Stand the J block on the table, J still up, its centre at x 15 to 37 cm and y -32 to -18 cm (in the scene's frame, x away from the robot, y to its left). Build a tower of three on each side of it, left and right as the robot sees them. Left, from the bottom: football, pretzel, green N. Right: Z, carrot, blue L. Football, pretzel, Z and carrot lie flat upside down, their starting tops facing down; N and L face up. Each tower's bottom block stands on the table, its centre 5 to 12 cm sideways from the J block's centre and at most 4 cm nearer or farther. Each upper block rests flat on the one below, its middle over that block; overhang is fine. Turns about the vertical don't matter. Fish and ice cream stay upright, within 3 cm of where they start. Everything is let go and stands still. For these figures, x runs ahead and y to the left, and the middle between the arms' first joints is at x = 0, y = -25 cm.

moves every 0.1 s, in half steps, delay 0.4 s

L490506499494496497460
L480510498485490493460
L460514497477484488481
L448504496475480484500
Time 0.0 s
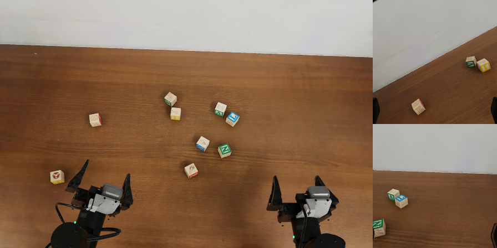C564 R569680305500509600600500500099 L457678310518508598588543480100

L443496495474478480500
L451494494474482478500
L453498496474484478500
L454498498474484478500
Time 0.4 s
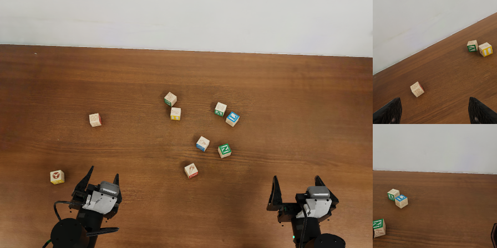C564 R569680305500509600600500500099 L449686310508523597591538483061

L456500498474486480500
L456498500474486480500
L452498500474484482500
L450500502475484484500
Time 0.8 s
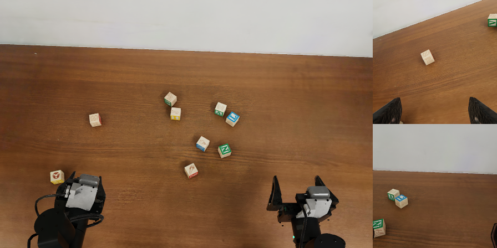C564 R569680305500509600600500500099 L440690308498539592596527491061

L446500503475484486500
L444502505473484488500
L442500505473484488500
L438502505473482490500
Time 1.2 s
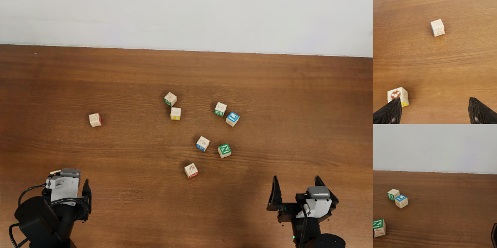C564 R569680305500509600600500500099 L431695306492558581599514500061

L436504507473480490500
L436506507471478492500
L445510513473480494500
L453512516476480496500
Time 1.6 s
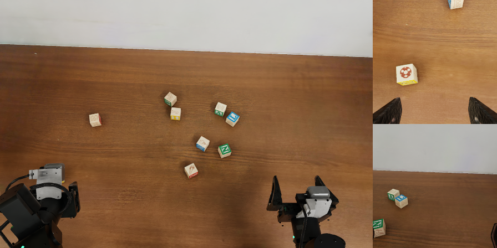C564 R569680305500509600600500500099 L423700305491574567600504509061

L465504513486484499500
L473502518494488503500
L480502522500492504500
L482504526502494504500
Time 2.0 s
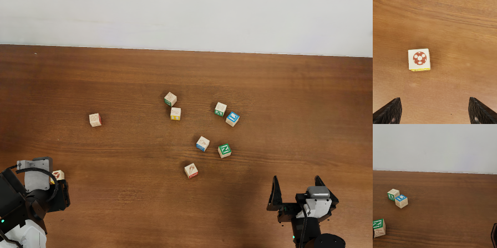C564 R569680305500509600600500500099 L416705305492586551598499517061

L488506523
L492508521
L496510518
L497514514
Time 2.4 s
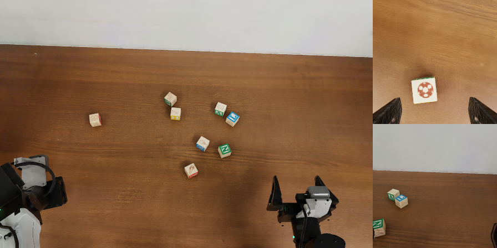C564 R569680305500509600600500500099 L412708306490588546597499523061

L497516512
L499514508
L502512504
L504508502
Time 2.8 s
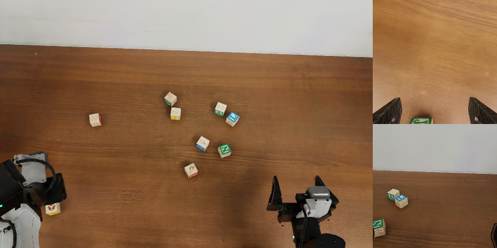C564 R569680305500509600600500500099 L411709309488588547597500523061

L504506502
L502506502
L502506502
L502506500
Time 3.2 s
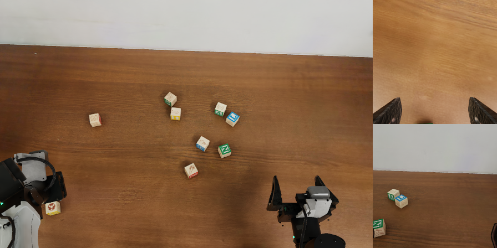C564 R569680305500509600600500500099 L411710310488588547597500524061

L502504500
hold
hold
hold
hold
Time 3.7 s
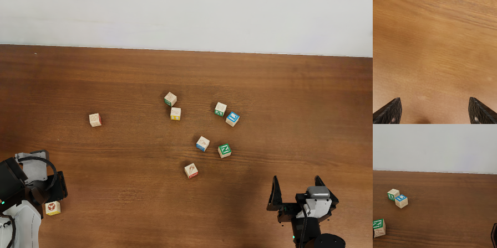C564 R569680305500509600600500500099 L411711310488588546597500524061

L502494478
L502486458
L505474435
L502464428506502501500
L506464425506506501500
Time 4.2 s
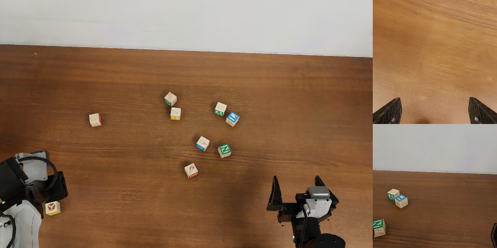C564 R569680305500509600600500500099 L411711309489588546597500524061

L506474455506508501500
L508476457508510503500
L510480451506510499500
L508478451506510501500
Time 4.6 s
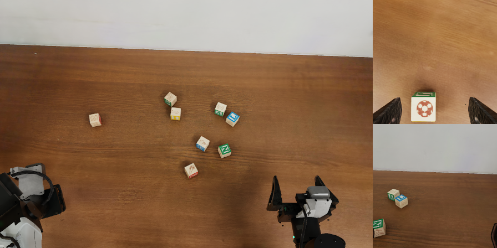C564 R569680305500509600600500500099 L412708298487589543596500529061

L506488471508512503500
L505498484508512503500
L506512497506510501500
L507518509506510499500
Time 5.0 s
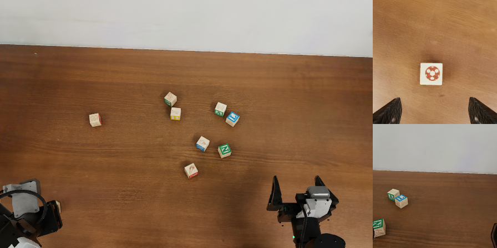C564 R569680305500509600600500500099 L412705287487589543595499530061

L503518516506508499500
L505516514504506498500
L507514513504506498500
L505512514
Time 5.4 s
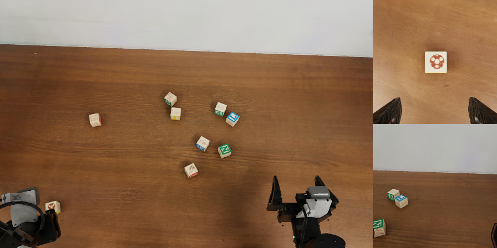C564 R569680305500509600600500500099 L412706285485588545596502528061

L505512512
L505514512
L505508508
L504504504
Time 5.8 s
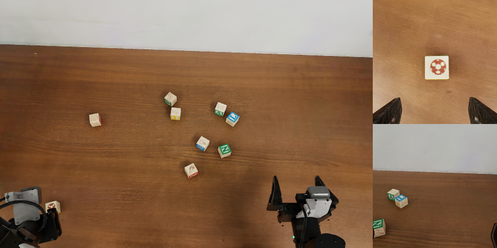C564 R569680305500509600600500500099 L411709287485588546597502526061

L504500502
L504498504
L504498504
L502498504
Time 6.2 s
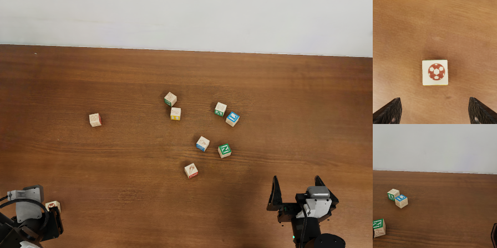C564 R569680305500509600600500500099 L411711288486588546597502526061

hold
hold
hold
L501508506
L499516508502498498500
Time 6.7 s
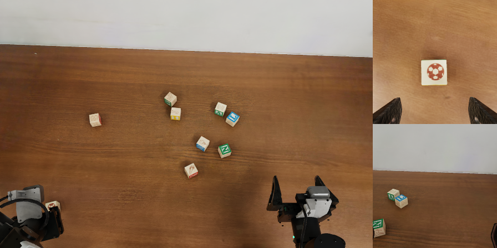C564 R569680305500509600600500500099 L411711288487588546597501526061

L498542518
L496562526
L500566524496496494500
L501560516493494493500
L497542508494494497500
L494532503494494499500
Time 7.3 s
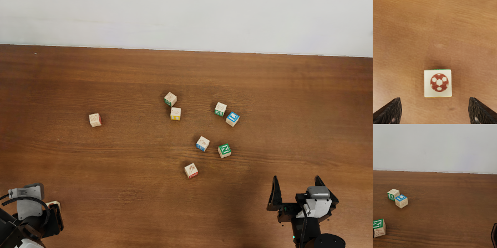C564 R569680305500509600600500500099 L410714291485586549597502525061

L498520496494496501500
L497510494496496500500
L497506494496496500491
L496504496496498502491
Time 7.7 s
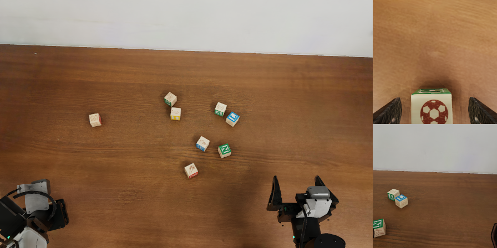C564 R569680305500509600600500500099 L410724296488587548597499526061

L496504494496498502495
L496504494
L496502494
L498502496
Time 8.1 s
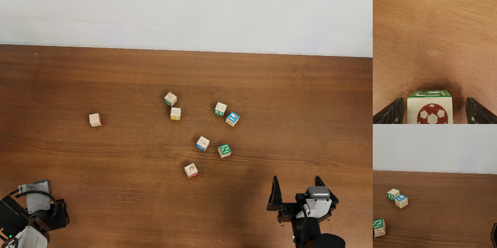C564 R569680305500509600600500500099 L410725295488587548596498526054

L498502498498500500467
L500500500500500500467
L500500500500500500484
L500498500500500500489
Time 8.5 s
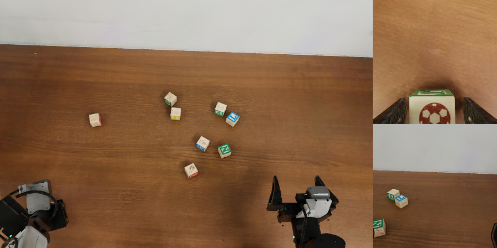C564 R569680305500509600600500500099 L410725295487588547596500527052

L500498500500500500489
L500498500500500500489
R492496503500494502460 L489472509504500504490
R487492507500488502460 L478444520509500507490
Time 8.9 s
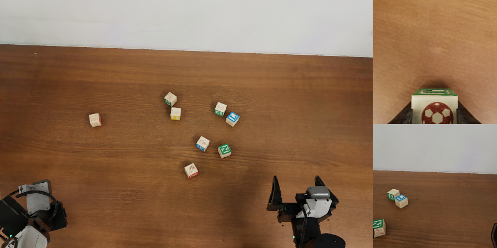C564 R569681305500509600600500500099 L410726295487588546596500527030

R487488507500488504481 L472440524511500509490
R473478510501478506500 L472418530510502501490
R459464514503468508500 L492412521505504486490
R449454516505462510500 L515406529506508477490
R443446517507460511500 L528404542512508473490
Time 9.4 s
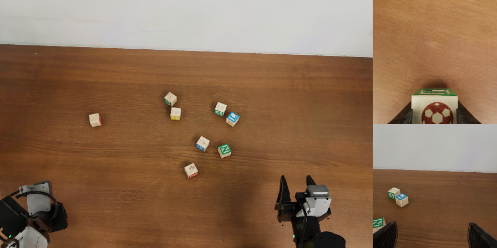C564 R569681306498511599600501502060 L410724294488588546596499527030

R453450512507468509500 L525428538512506481490
R459454510505470510500 L538438543512506479490
R463452509507472509500 L556444543510506475490
R463448511509472509500 L564442547510504471490
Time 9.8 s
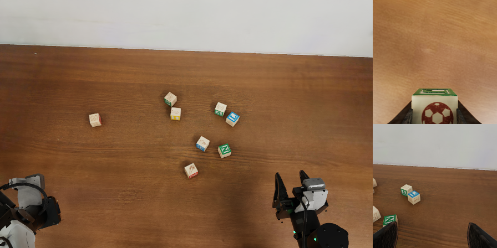C564 R565681308486514598599504514060 L412714295499591541596489526030

R459452512507470509500 L568444548509502469490
R459454514507470509500 L572446548507500465490
R461456513507470509500 L570450544505500467490
R461458511507470509500 L572452544505500463490
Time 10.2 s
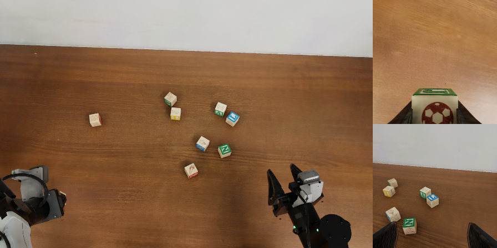C564 R560679311472514595596508527060 L421707298513591540595477522030

R461460511505470510500 L578454544503500462490
R463460511505472508500 L574454542503500464490
R463460511507472507500 L578452542501500462490
R461460513509470509500 L582452541501500460490
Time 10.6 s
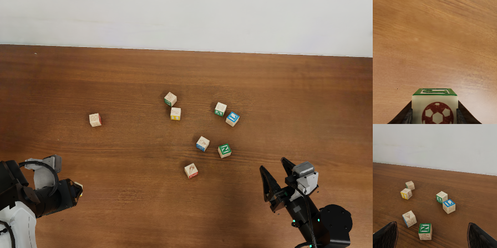C564 R554677313458513590590512541060 L434702303529588538590462519030

R461464511507470509500 L578452540501500460490
R461472511503470510500 L578450540501500460490
R459472510505468510500 L580448545500500458490
R461468511507470507500 L578448544501500460490
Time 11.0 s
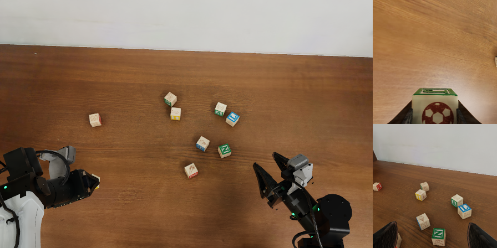C564 R550675315448512585585515550060 L445699307542583535584450518030

R457474510505468508500 L580448539498500458490
R455476510505468508500 L584446539498502458490
R459480510503468508500 L579446537497502460490
R458482508503468510500 L581446535494502458490
